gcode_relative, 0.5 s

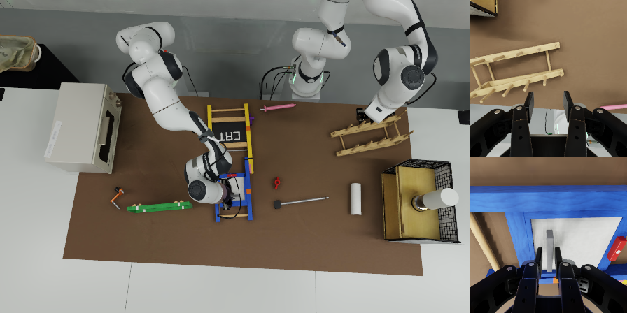R 664 16 35, -8 33 -94, -99 -9 5, 19. L 385 536 294, 0 0 -100, 6 -100 0, 43. Camera 875 42 1449, -27 -1 -96, -4 100 0

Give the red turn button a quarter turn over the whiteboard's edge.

T1 G91 G1 X-1.8 Y0.9 Z37.3 A-0.6 B-0.2 C0.0 S19.5
T2 G91 G1 X0.0 Y0.0 Z0.0 A0.0 B0.0 C0.0 S42.5
